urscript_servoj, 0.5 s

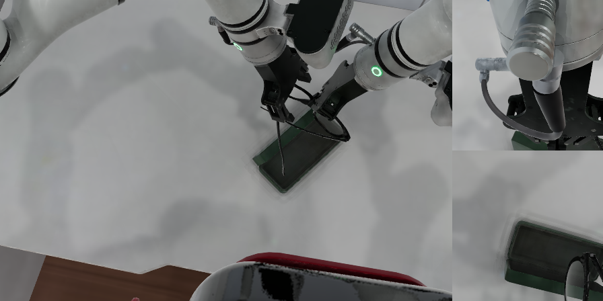R joints 66 109 -91 -56 -128 -90 323, 414 -25 168, 7 34 -94, -95 31 5, 4. L joints -72 -90 129 57 88 70 -117, 409 13 190, 4 -38 -92, -96 23 -14, 58. Camera 81 49 812, 34 6 -94, 18 -98 0
servoj([1.1574, 1.9052, -1.5963, -0.9732, -2.2393, -1.5631, 5.6439]) # right
rq_move(236) # right
servoj([-1.2627, -1.5675, 2.2475, 0.9877, 1.5272, 1.2190, -2.0490]) # left
rq_move(3) # left

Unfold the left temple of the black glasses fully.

rq_move(255) # right
servoj([-1.2590, -1.5224, 2.2668, 1.0590, 1.5460, 1.2430, -2.1099]) # left
